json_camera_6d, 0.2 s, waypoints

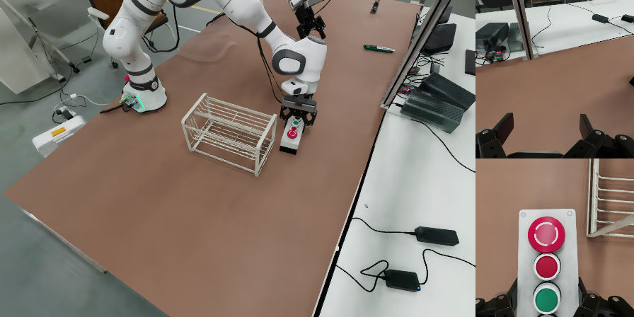R 237 -125 1071, -7 76 64, -94 -27 21, 72. L 379 -550 1202, 49 86 15, -78 51 -36, 88. Camera 844, -2 -59 -81
{"right": {"position": [0.237, -0.125, 1.071], "rotation": [-0.334, 0.587, -0.738, -0.940, -0.267, 0.214], "gripper": 0.072}, "left": {"position": [0.379, -0.550, 1.202], "rotation": [0.389, -0.055, -0.920, -0.781, 0.510, -0.361], "gripper": 0.088}}

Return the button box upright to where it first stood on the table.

{"right": {"position": [0.238, -0.125, 1.071], "rotation": [-0.334, 0.587, -0.738, -0.940, -0.266, 0.214], "gripper": 0.088}, "left": {"position": [0.378, -0.550, 1.203], "rotation": [0.389, -0.054, -0.920, -0.781, 0.510, -0.361], "gripper": 0.088}}
